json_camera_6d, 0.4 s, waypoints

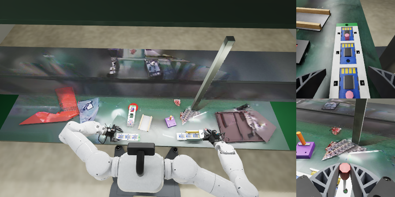R 459 256 1233, -22 -43 87, 96 -23 13, 15. L -235 330 1370, 75 36 55, -4 86 -51, 79. Camera 1377, -1 -51 -86
{"right": {"position": [0.459, 0.256, 1.233], "rotation": [-0.145, -0.873, -0.467, 0.964, -0.230, 0.132], "gripper": 0.015}, "left": {"position": [-0.235, 0.330, 1.370], "rotation": [0.658, -0.362, -0.660, -0.038, 0.860, -0.509], "gripper": 0.079}}

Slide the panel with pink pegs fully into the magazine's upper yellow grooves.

{"right": {"position": [0.459, 0.257, 1.233], "rotation": [-0.145, -0.872, -0.467, 0.964, -0.231, 0.133], "gripper": 0.000}, "left": {"position": [-0.228, 0.343, 1.386], "rotation": [0.659, -0.365, -0.658, -0.039, 0.857, -0.514], "gripper": 0.080}}
